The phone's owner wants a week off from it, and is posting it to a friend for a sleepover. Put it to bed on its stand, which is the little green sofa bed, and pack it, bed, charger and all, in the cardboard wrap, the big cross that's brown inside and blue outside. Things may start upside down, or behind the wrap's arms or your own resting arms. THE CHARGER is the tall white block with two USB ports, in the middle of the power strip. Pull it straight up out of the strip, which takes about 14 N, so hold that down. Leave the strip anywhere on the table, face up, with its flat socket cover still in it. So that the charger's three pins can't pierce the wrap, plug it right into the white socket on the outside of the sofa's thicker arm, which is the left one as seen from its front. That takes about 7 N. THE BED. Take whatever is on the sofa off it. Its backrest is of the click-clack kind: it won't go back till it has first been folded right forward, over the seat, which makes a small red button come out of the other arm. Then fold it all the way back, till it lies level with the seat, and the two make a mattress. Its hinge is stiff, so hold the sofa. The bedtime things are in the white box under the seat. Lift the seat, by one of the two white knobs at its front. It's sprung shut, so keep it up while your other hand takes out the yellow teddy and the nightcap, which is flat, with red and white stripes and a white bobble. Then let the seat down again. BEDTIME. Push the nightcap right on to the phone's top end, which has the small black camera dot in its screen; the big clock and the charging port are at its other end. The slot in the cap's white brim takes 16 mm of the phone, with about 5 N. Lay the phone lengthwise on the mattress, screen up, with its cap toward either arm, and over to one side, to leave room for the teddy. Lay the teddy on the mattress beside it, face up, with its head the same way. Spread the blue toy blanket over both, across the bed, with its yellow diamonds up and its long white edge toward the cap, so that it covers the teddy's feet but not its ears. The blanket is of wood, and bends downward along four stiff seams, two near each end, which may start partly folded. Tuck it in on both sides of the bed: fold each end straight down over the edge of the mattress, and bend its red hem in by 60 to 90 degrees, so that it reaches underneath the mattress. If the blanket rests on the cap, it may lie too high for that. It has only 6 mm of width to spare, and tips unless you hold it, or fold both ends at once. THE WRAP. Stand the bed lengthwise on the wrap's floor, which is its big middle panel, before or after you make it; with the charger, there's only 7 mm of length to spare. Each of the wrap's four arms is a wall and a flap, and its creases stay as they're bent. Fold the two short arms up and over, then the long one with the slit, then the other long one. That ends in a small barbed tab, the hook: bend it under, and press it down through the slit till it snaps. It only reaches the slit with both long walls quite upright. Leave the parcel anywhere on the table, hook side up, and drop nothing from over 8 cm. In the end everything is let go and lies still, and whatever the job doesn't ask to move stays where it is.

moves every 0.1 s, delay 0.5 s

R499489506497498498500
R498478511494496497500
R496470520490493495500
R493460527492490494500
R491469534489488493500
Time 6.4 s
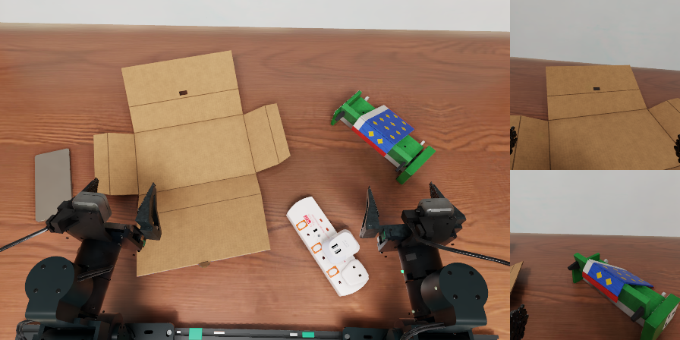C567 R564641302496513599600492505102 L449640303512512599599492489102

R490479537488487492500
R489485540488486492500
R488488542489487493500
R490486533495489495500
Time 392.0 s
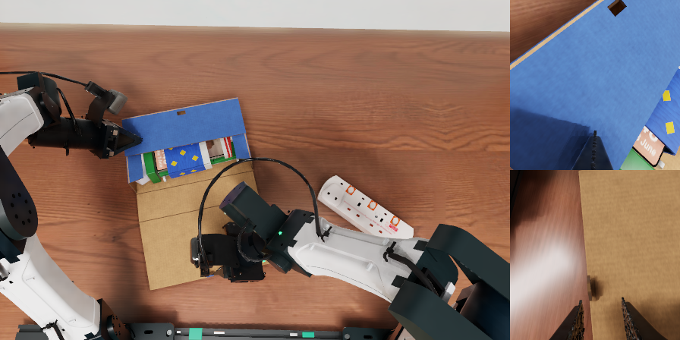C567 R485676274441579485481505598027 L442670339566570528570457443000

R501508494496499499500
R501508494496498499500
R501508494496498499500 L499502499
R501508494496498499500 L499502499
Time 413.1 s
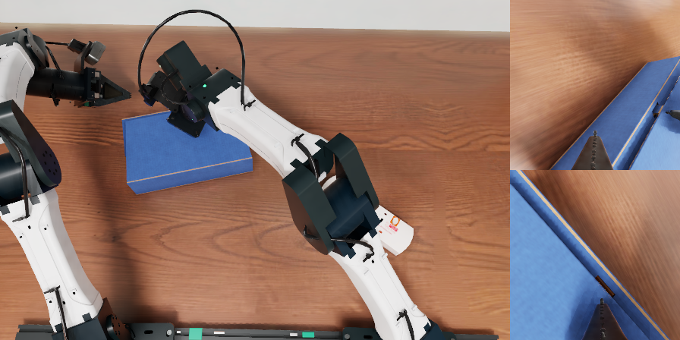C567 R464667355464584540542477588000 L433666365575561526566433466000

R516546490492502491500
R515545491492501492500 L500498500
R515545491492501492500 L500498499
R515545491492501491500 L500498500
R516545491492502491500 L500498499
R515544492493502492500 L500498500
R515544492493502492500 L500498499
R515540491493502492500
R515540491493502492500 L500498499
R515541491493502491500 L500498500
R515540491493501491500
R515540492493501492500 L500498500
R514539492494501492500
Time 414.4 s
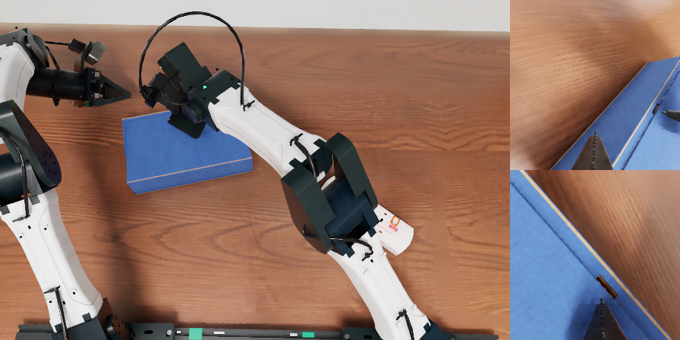C567 R464669355465585539542477588000 L433666365575561526566433465000

R514539492494502492500
R515540492493502492500 L500498500
R515540491493502492500
R515540491493502492500
R515541491493502492500
R515540491493501492500
R515541491493501492500
R515540491493502491500
R515540491493502492500
R515540492494502492500
R515540492493502492500
R515541491493502492500
R515540491493501492500
R515540491493501492500
R515541491493502491500
R515540491493502492500
R515540492493502492500
R512526493495501494500
R508511495497501496500
R505497497499501498500
R504492498
R501478499501500500500
R496464501503499503500
R494466503505499504500
R493462503505499505500
R494459501505499505500
R493454502506499506500 L491495498500500500540
R494456502506499506500 L483491495501500501540
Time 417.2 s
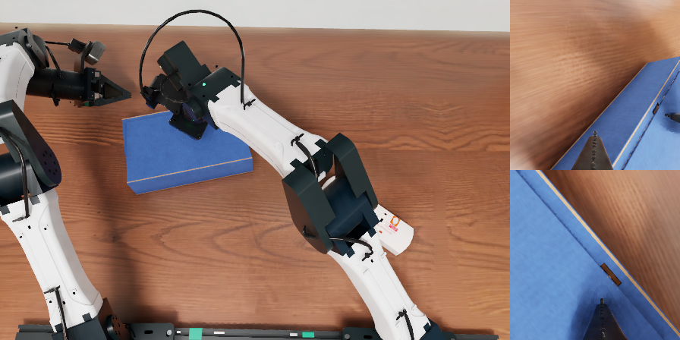C567 R465667354467587536541479588000 L433666365575561526566433465000

R509460493504500504540 L477490497503500502540
R522460487503500503540 L472494497502499502531
R523461486503500503540 L477500498501499501521
R523457489504500503531 L483509499500500501506
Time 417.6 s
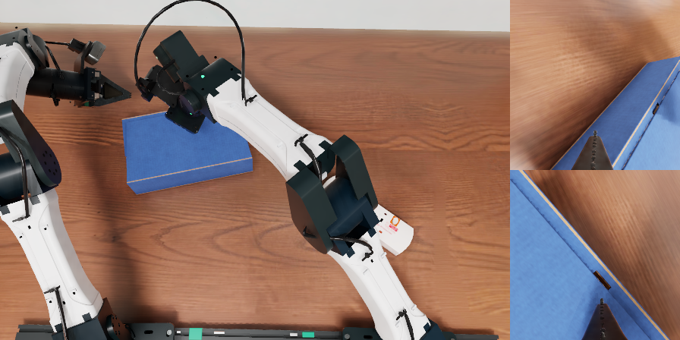C567 R464661355464585538542478588000 L433665365575561525566432466017

R521462489504500503522 L488517498497500499500
R520468487503500502507 L489519499496500499500
R518471488503500502500 L488520499496499499500
R515471490504500502500 L488520499496499499500
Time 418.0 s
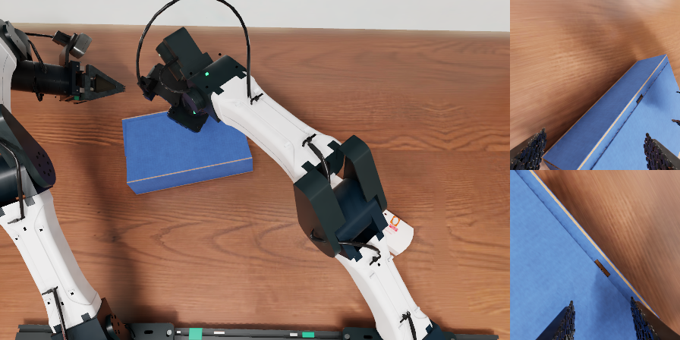C567 R468658352465586537541479589048 L428656364574561528567435463069

R513474491503500502500 L490521499496499499500
R511476492503500502500 L492522499496499499500
R511478493503500502500 L493523499496499499500
R512480492 L493523499495499499500
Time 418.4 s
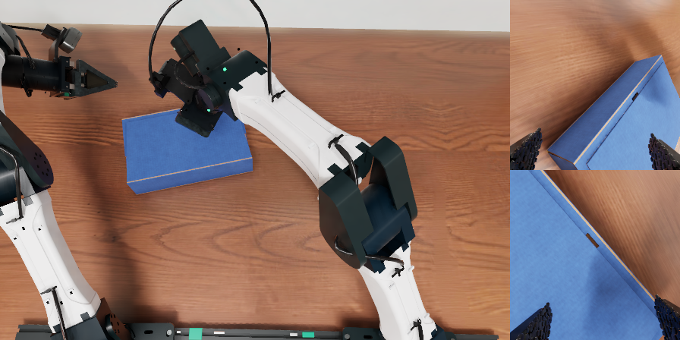C567 R474653349465586537542479588069 L426654363575560528566436462069

R512480492503500501500 L494523498495499499500
R510479493503500501500 L493523499496499499500
R507478494503500502500 L493523499495499499500
R506479494503500502500 L494523498495499499500
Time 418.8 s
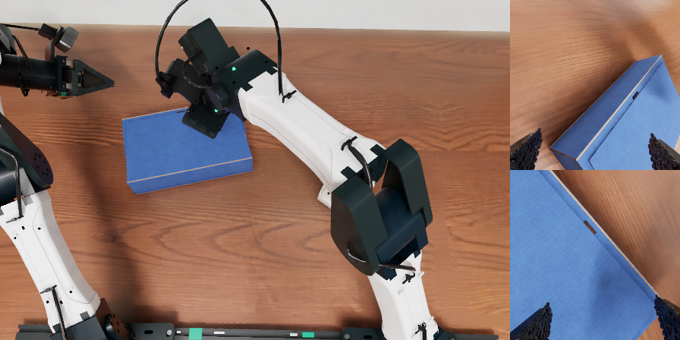C567 R477652348466587537542479588069 L425654363575560528566436462069

R506480494503500502500 L493523499495499499500
R505481494503500502500 L494523498495499499500
R505480494503500502500 L493523499495499499500
R505480495503500502500 L493523499495499499500
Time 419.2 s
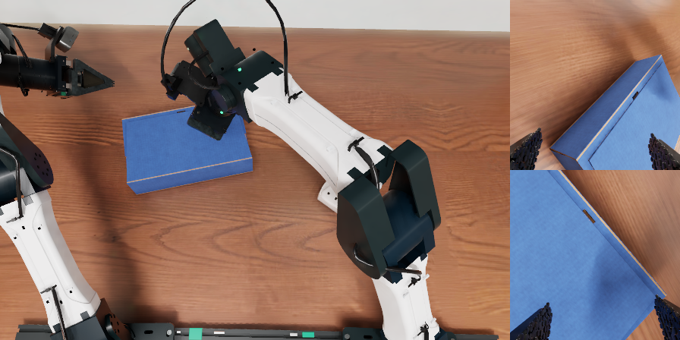C567 R479651347467587537542479588069 L425654363575560528566436461069

R504479495503500502500 L493523499495499499500
R504479495503500502500 L493524499495499499500
R504479495503500502500 L493524499496499499500
R504479495503500502500 L493523499496499499500
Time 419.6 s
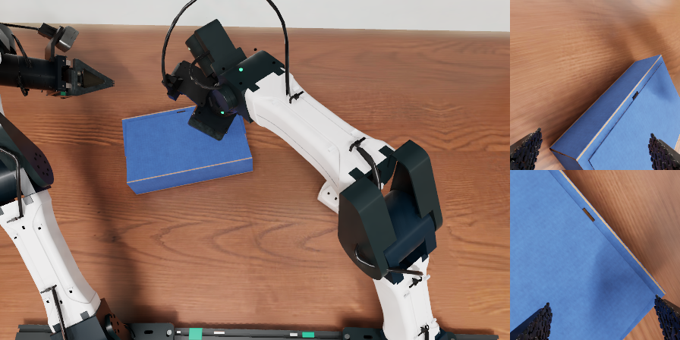C567 R480652347467587536542479588069 L425653363575560528566436462069

R504479495503500502500 L494523498495499499500
R504482496503500502500 L494523498495499499500
R503489497 L494523498495499499500
R502497499 L494523498495499499500
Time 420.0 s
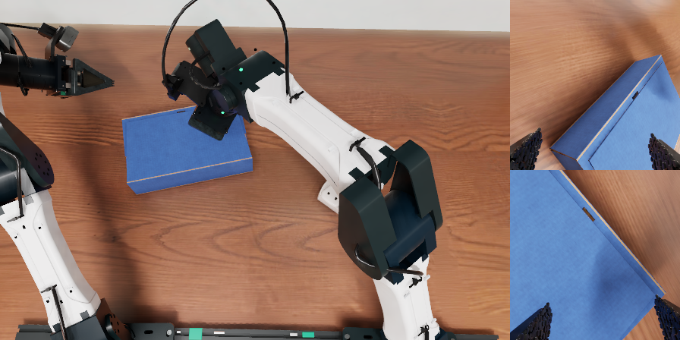C567 R480652347467587536542479588069 L425653363575560528566436461069

R501502499 L494523498495499499500
R500502500 L494523498495499499500
R500502500 L494521498495499499500
R500502500 L496515498497499500500
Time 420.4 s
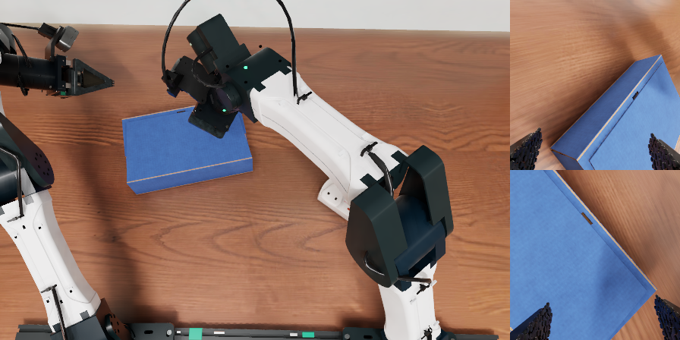C567 R481646346465585539542477588069 L425653363575560528566436461069

R500502500 L497506499
R500502500 L499501499
R500502500
R500502500
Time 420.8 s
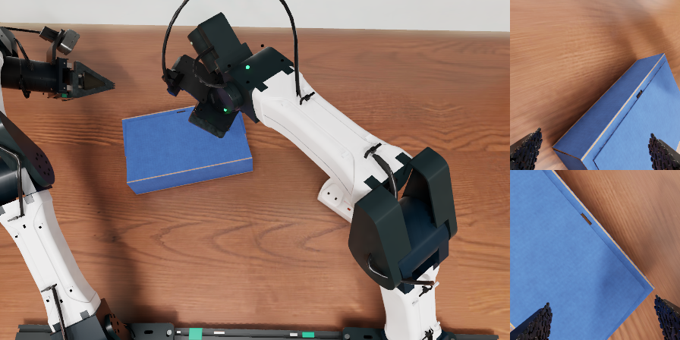C567 R481646346465585539542477588069 L424658363575560526565434464069

R500502500
hold
hold
hold
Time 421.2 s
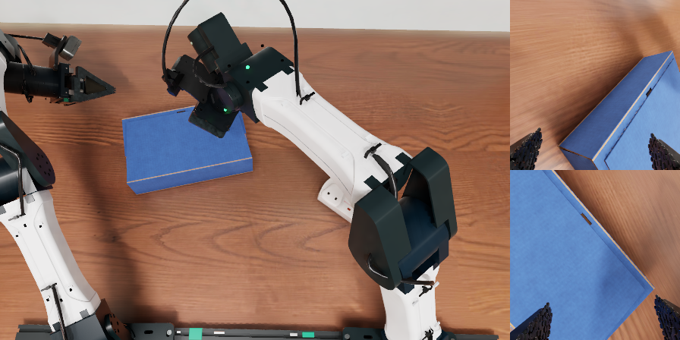C567 R481646346465585539542477588069 L424660363575560526566433464069

hold
L500498499
L500498499
L500496500
L499494501
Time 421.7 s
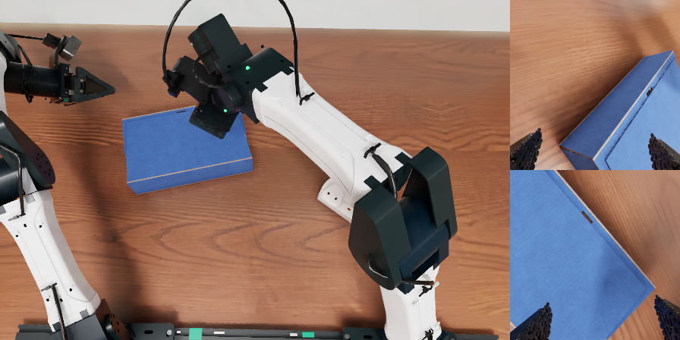C567 R481646346465586538542477588069 L424660363575561526566434465069

L499493502
L499493502
L499493502
L499493502
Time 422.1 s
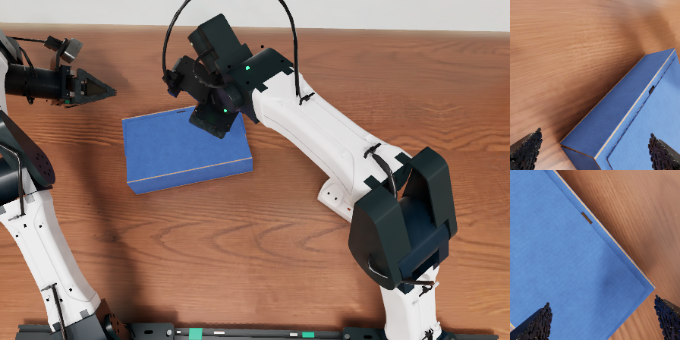C567 R481646346465585539542477588069 L424661362575561525566433466069

L499493502
L500493502
L500493502
L500493502
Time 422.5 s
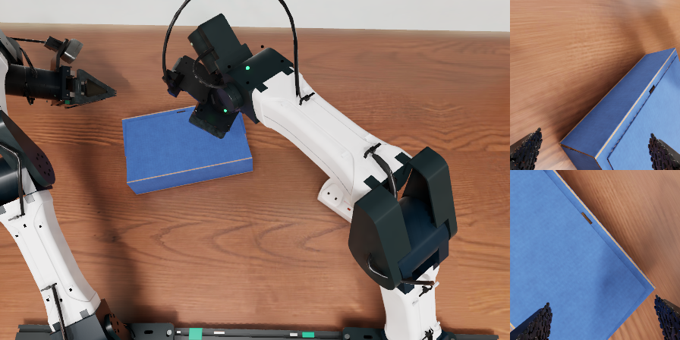C567 R481646346465585539542477588069 L424661362575561525566433466069

L500493502
L500493502
L500493502
L500493502
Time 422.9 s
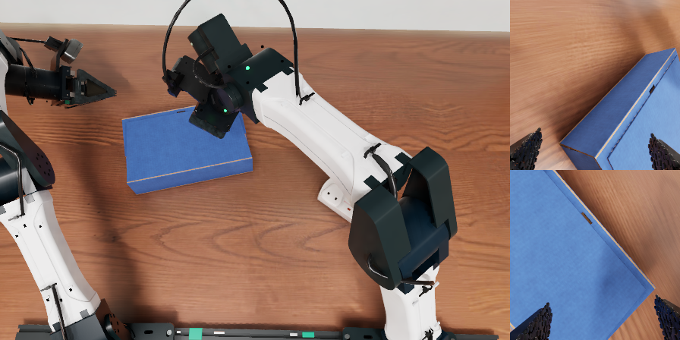C567 R481646346465585539542477588069 L424661362575561525566433466069

done
